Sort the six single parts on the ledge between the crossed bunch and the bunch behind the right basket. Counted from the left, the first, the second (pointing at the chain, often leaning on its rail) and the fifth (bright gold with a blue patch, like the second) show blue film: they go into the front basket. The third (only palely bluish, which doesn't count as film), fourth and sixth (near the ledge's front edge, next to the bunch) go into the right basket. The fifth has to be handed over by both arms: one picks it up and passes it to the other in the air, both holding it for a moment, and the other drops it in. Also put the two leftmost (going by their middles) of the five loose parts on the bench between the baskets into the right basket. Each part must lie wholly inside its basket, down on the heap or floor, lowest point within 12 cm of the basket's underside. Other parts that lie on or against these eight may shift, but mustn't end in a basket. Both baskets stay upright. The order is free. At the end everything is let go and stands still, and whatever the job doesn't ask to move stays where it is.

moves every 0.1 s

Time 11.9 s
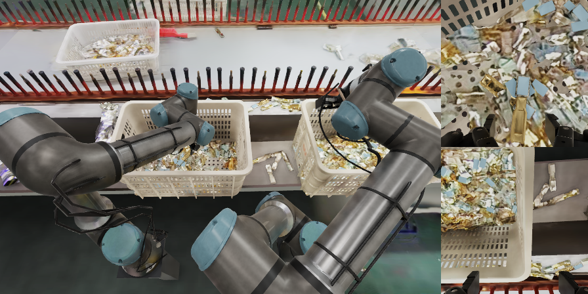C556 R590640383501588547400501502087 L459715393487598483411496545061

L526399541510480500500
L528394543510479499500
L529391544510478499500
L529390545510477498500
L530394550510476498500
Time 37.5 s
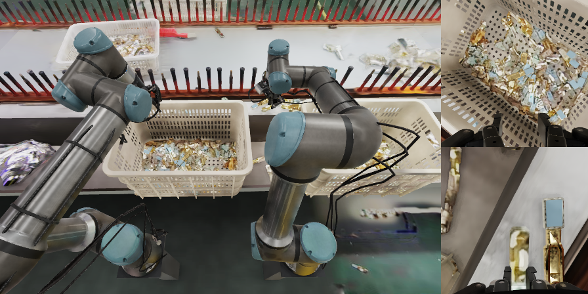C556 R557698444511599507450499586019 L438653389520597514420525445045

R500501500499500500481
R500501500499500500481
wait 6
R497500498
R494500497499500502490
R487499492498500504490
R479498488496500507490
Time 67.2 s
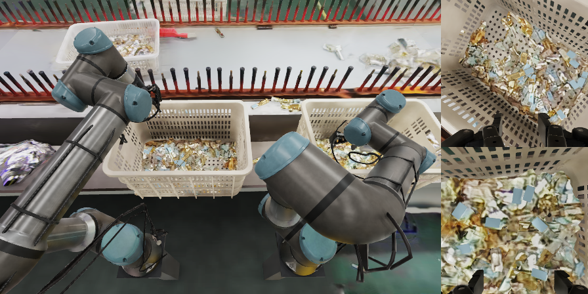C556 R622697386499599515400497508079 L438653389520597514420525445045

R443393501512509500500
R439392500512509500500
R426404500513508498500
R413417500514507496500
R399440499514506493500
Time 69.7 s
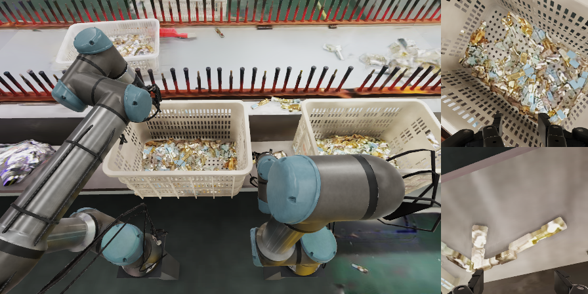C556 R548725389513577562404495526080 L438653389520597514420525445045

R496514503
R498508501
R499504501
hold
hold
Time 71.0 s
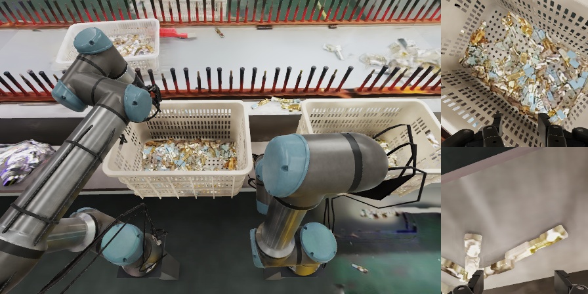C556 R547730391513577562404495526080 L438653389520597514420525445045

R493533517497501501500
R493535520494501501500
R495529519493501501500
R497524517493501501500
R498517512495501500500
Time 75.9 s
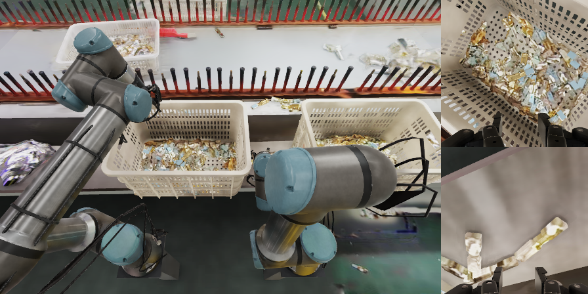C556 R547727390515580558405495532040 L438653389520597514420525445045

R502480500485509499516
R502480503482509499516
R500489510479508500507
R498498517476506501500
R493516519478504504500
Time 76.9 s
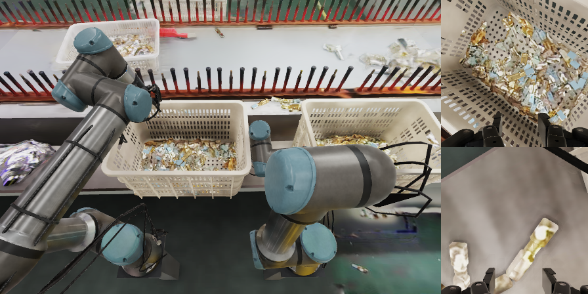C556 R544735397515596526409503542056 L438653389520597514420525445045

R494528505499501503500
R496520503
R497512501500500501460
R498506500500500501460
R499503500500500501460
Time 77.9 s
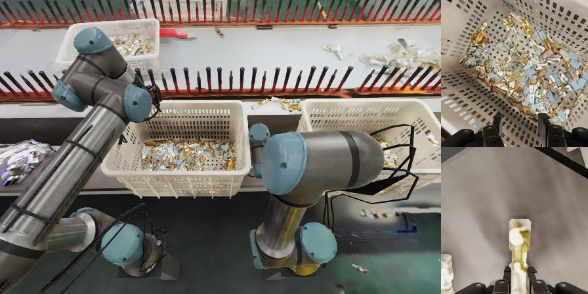C556 R542741397512596525410501543019 L438653389520597514420525445045

R502484501498499498481
R504475503497499497490
R505467503497498496490
R506462504496498496490
R506465503497498496490
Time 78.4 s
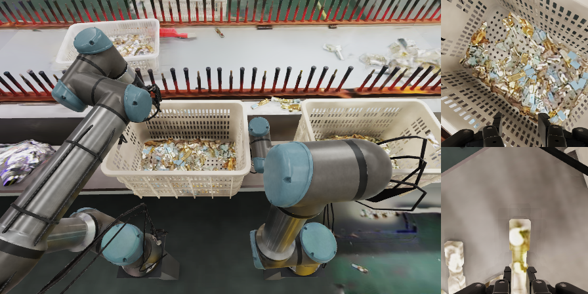C556 R544734398515596522409505541019 L438653389520597514420525445045

R506469503497498497490
R504478502498498498490
R503485502
R502491501
R501495501
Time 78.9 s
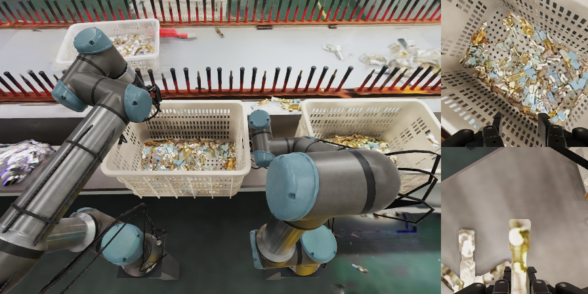C556 R545728398517597520409507540019 L438653389520597514420525445045

R500497501
R500497501
R500498501
hold
hold
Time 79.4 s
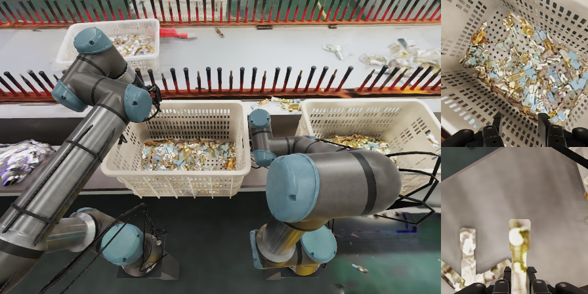C556 R545728399517597520408508540019 L438653389520597514420525445045

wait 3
R501496500
R502491500500500499490
R506477501498499497490
R510464502497498496490
R518446504497497495490
R524431505497496494490
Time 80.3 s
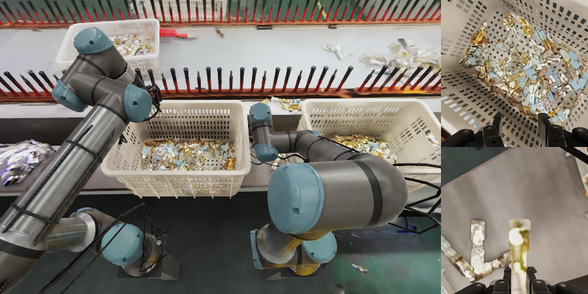C556 R547720399519596519408511538019 L438653389520597514420525445045

R531415505498493497490
R535403504499491500490
R538395503501489503490
R539390502502487506490
R542388501502486506490
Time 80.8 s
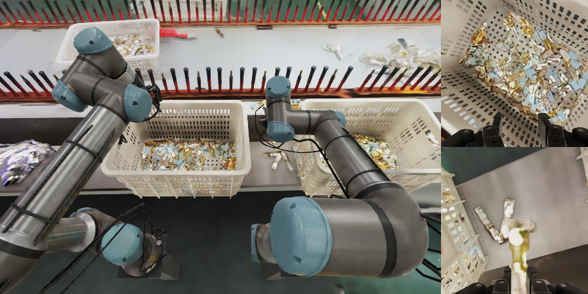C556 R557691401517596520405511529019 L438653389520597514420525445045

R544387500502485506490
R553397499502484506490
R561408499502484506490
R575435499501485506490
R587460499500486505490
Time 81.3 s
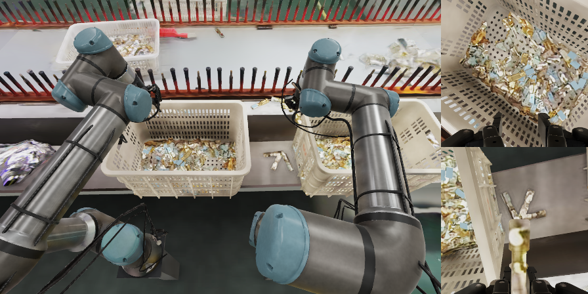C556 R574662402507597523401504513019 L438653389520597514420525445045

R593497499498487505490
R596526500497487504490
R592553500496487504490
R588572500496487504490
R582584500496487503490
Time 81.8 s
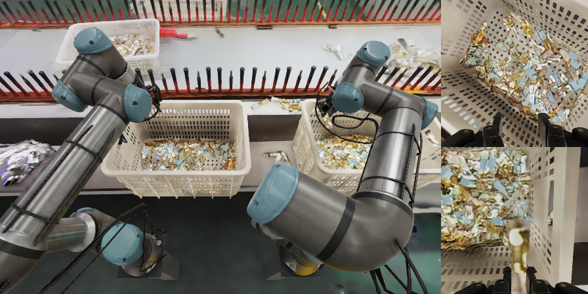C556 R602670403500598521400500499019 L438653389520597514420525445045

R579591500496487503490
R576594500496487503490
R574596499496488502490
R572596499496488502490
R570595499496488502490
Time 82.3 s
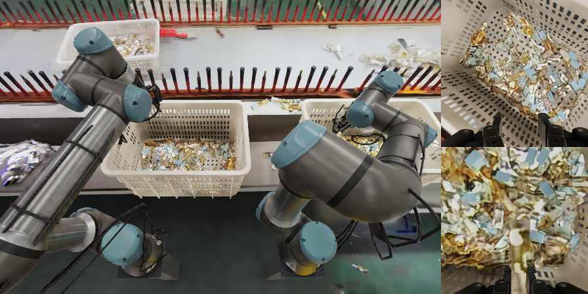C556 R625697404496599516401498486019 L438653389520597514420525445045

R561584499496490502490
R552573499497491502490
R539556499498493502490
R529543499498495502490
R519529499499497501490
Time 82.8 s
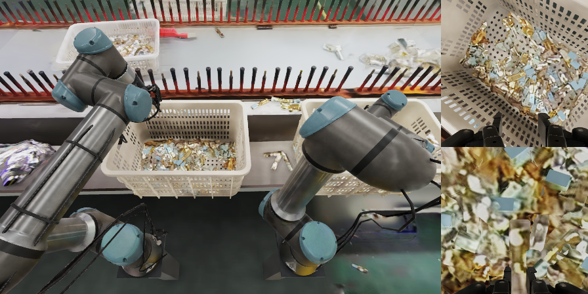C556 R640717404492599513403495477019 L438653389520597514420525445045

R513519500
R508511500500499500526
R505507500500499500526
R503504500500499500526
R502503500500500500526
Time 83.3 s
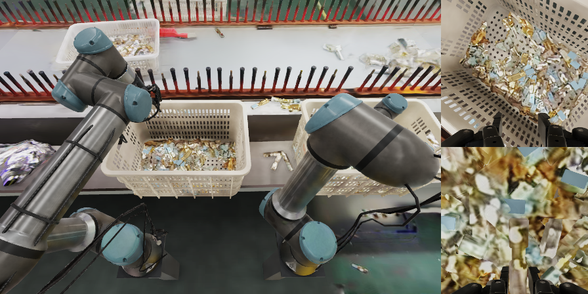C556 R642721404492599512403495476033 L438653389520597514420525445045

R501502500500500500519
hold
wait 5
R496494501500501500500
R492488502499503500500
R477468506499507500500
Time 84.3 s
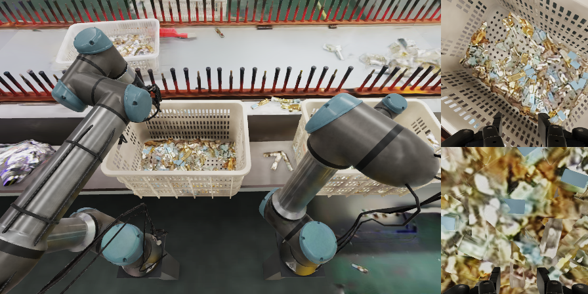C556 R642720404492599512403495477044 L438653389520597514420525445045

R465448511499512500500
R452429515500516499500
R442415518500519499500
R436407520500521499500
R432402520500522499500
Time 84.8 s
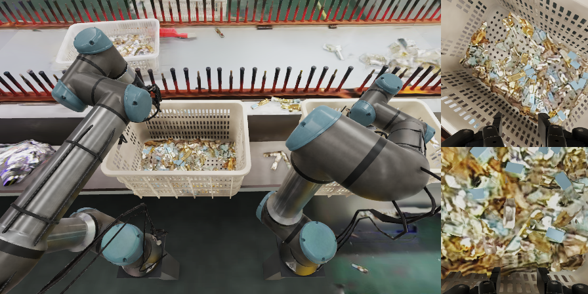C556 R628700409495599513400495494044 L438653389520597514420525445045

R430400520500523499500
R429398520500523499500
R424401524500525498500
R420405527501526498500
R410423535501527496500
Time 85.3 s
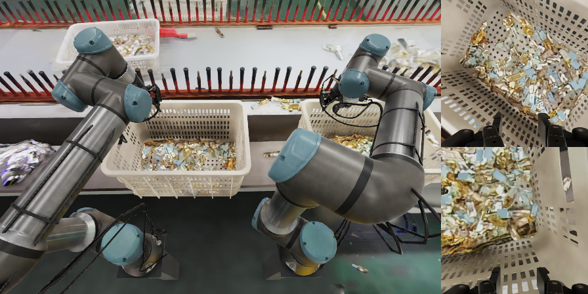C556 R606671416499599513402497519044 L438653389520597514420525445045

R401439542501528495500
R395466548502529495500
R391488552502529494500
R395518553503530495500
R400541552504530495500
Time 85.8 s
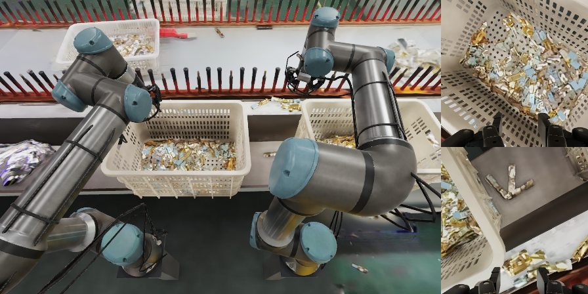C556 R575662430509599513412502547044 L438653389520597514420525445045

R412559547505529496500
R422570543506527497500
R439563533505522498500
R454554524504517499500
R470537515503511499500
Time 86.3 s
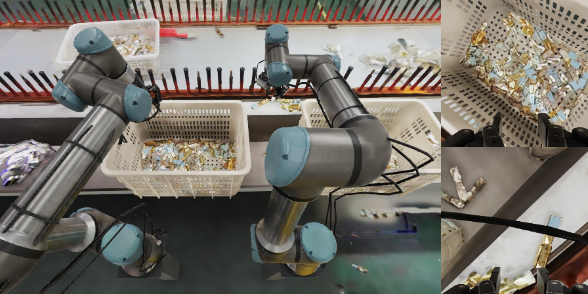C556 R553680441515598515427501569044 L438653389520597514420525445045

R482522508502506499500
R491512504501503500500
R495506502
R498503501
hold
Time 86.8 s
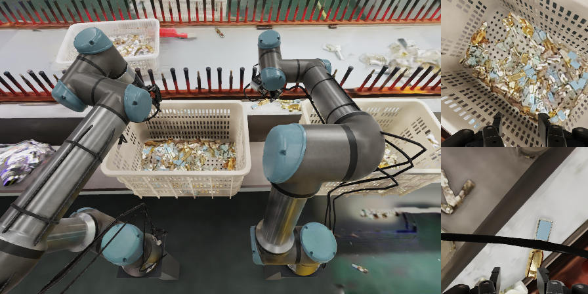C556 R550684443516597516430500572044 L438653389520597514420525445045

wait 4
R497503501500501499500
R494507503501502499500
R488517507501504499500
R483525510502506499500
R481530510502507499500
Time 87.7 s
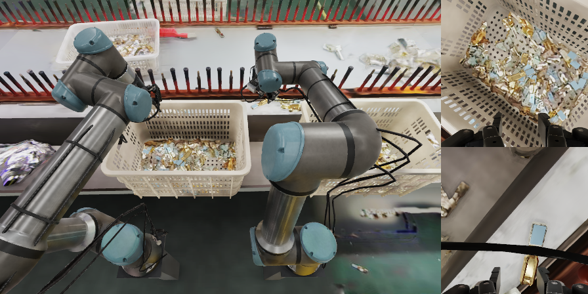C556 R547688444517597516432500573044 L438653389520597514420525445045

R482532509502507499500
R485528507502506499500
R489524504502505499500
R493517503501503499500
R496512501
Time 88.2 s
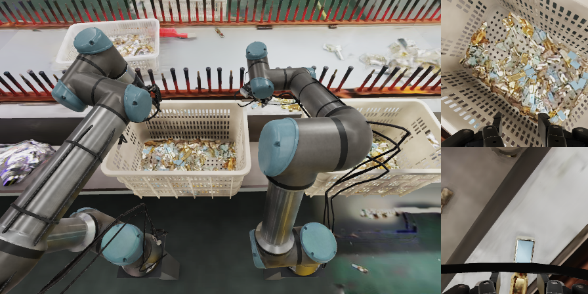C556 R543696446519597517436499577044 L438653389520597514420525445045

R498507501500501499460
R499504500500501500460
R500502500500501500460
hold
R500501500500500500468
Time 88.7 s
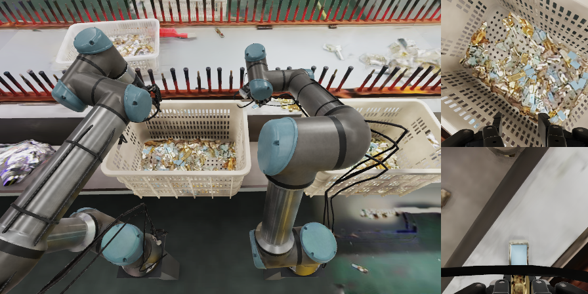C556 R543697446519597517437499578019 L438653389520597514420525445045

R500500500500500500481
R500500500500500500481
R500500500500500500481
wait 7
R500501500
R498500499
R495499497499500501490
R488498491497500503490
R481497486496500506490
R475494480494498508490
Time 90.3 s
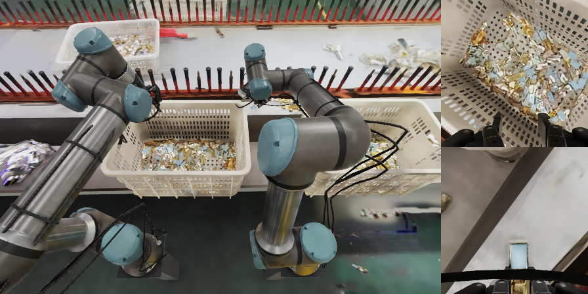C556 R540697444517597515437499578019 L438653389520597514420525445045

R472490477492495509490
R479485480492488508490
R487480484493481507490
R494480488495480505490
R499481492497480504490
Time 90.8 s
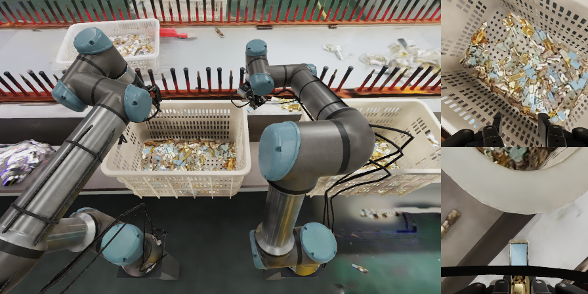C556 R535694439508599508428500569019 L438653389520597514420525445045

R501486495498486502490
R501490498499491501490
R501493499500495501490
R501495500
R500496500
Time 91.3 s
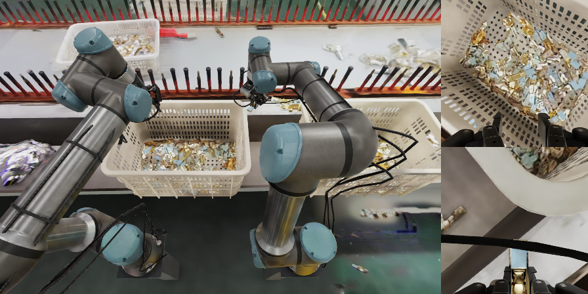C556 R535692438506600508421500562019 L438653389520597514420525445045

R500496500
R500497500
R500498500
hold
hold
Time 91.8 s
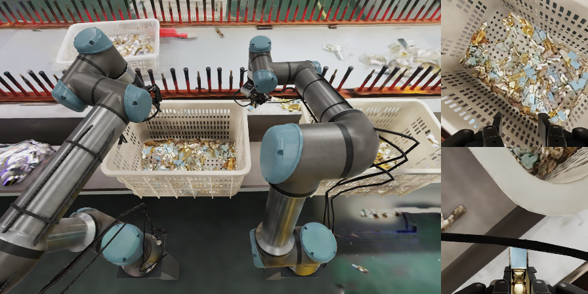C556 R535691438505600508421499561019 L438653389520597514420525445045

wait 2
R501498500499496500490 L505499502499499499500
R501495499499493500490 L510499504498498499500
R502487496498481501490 L524497510496495496500
R502479493497472503490 L537494516494492494500
R502471490498461503490 L554491524491489491500
R502465487498453504490 L567489531488486488500
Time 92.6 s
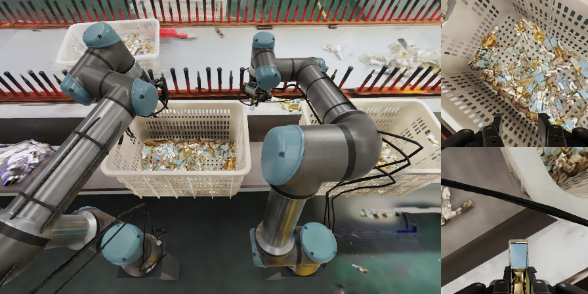C556 R536686436502600507410499543019 L446652392524596511425526439045

R502462486499448504490 L577487535486484487500
R502460485500445504490 L582486538485483486500
R501459485501443503490 L585485539484482486500
R501458485502443503490 L587485540483482486500
R501458485503443503490 L588485540483482487500
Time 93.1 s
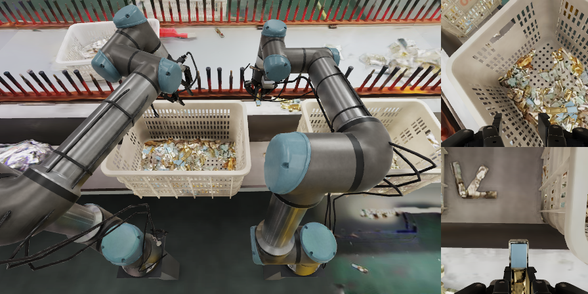C556 R536674432495600506401496487019 L470648404537593502441525423045

R501458485504443503490 L588485540482482487500
R501458484505443503490 L588485540481482488500
R501458484506442503490 L588486540481483488500
R501457484507442503490 L588486540480483488500
R501457485507442503490 L588486540480484489500
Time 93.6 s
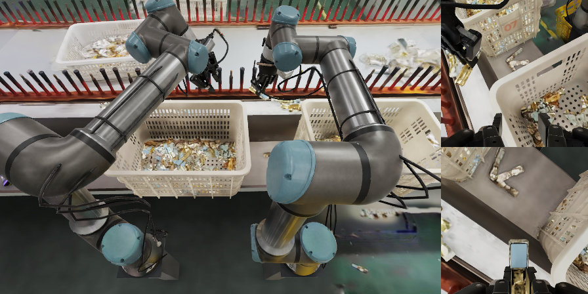C556 R537662427488599505426495433019 L496643417549587492459515410045

R501459485508445503490 L581487537481485490500
R501462486508448503490 L574487534482487491500
R501469489507458503490 L558490526486489493500
R500476491505467502490 L545493520489492495500
R500484494504479502490 L529496513493495497500
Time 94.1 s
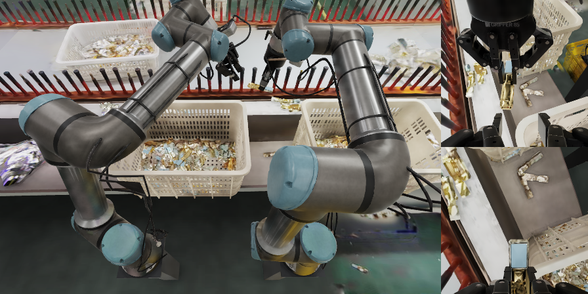C556 R537651423482598505467499406019 L516640426558580486472503404045

R500490497502487501490 L518498508496497498500
R500495498501493501490 L510499504498499499500
R500498499501497500490 L505500502
L503500501
hold
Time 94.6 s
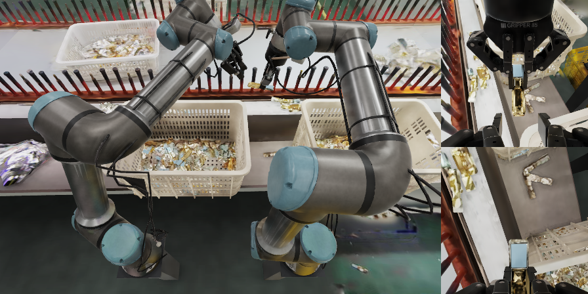C556 R537649423481598505475500403019 L519639428560579485474501403045

hold
hold
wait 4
L502504499
L504507498
L512519496
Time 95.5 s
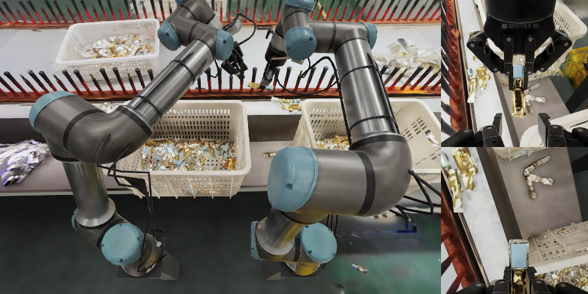C556 R537649423481598506475501403019 L520640428560579484474501403045

L518529494
L522534493
L523536493
L520531494
L516526495
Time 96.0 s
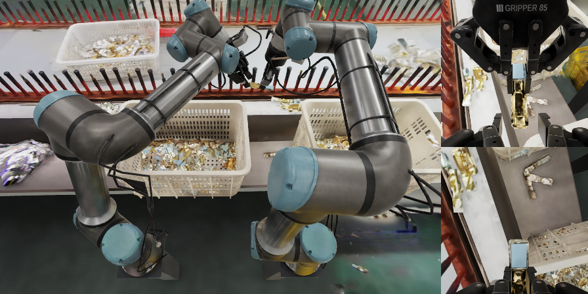C556 R537649423481598506474501403019 L526649426560579485474501403045

L511519497
L507513498
L504509499500499500460
L502506499500499500460
L501504500500499500460
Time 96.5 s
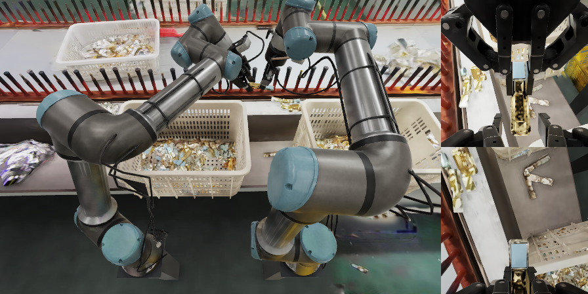C556 R537649423481598506474501403019 L528653425560579485474501403041

L501502500
L500501500501500500464
L500500500501500500478
L500500500501500500480
L500500500500500500480
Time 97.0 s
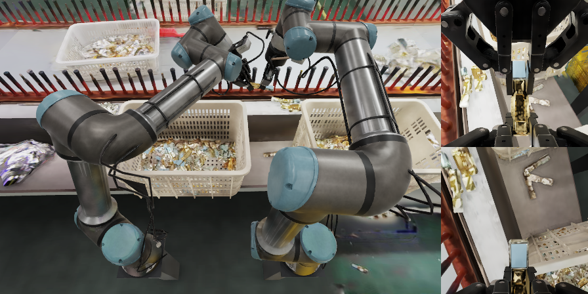C556 R537649423481598506475501403019 L528653425560579485475501403020

L500500500500500500480
hold
hold
R500499501500500500526
R500499501500500500526
R500499501500500500526
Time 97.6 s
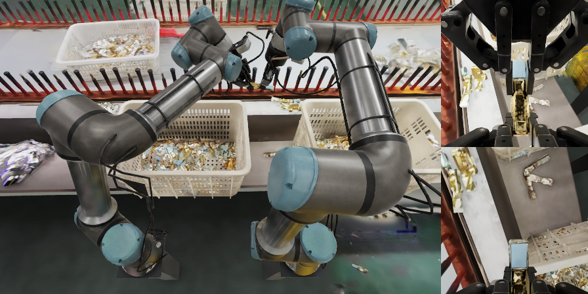C556 R537649423481598505475501403022 L528654425560579485475501403020

R500500501500500500526
R501494500500500500519 L493496502
R502488499 L486492505
R506473498 L471492504500501500490
R509461497 L457492503
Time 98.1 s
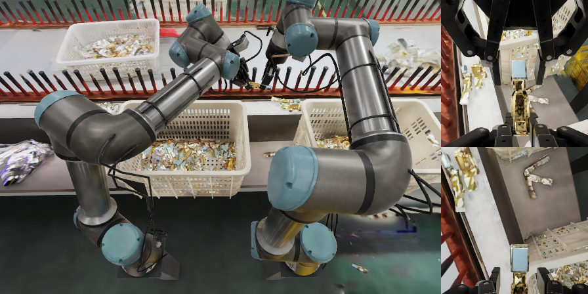C556 R537646423481598506475501403045 L525653426560579485474501403020

R519459497 L442507486501505500490
R528461497 L430522470501508501490
R530471497 L422540456502511501490
R530479498 L417551447502513502490
R522488498 L419563444502514503490
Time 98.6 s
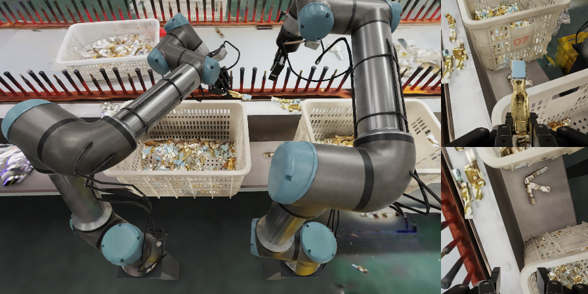C556 R545636422481598506475501403044 L505660417557580481466502406020

R514493499 L421571443501514503490
R508497499 L424577443501514504490
R504499499 L427581444501513504490
R502500499 L429584444501513504490
L430585445501513504490
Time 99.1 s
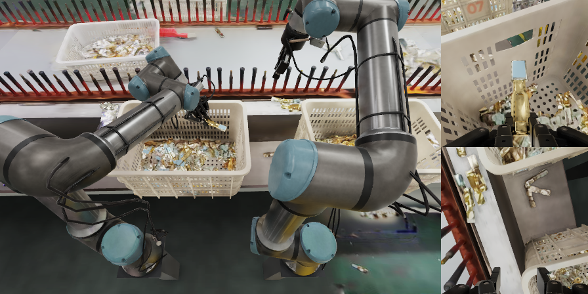C556 R547635422481598506475501403044 L483683400551582474453501412020

L431587445501513504490
L431587445500513504490
L433586447500512504490
L435585448500512504490
L443574454500511503490
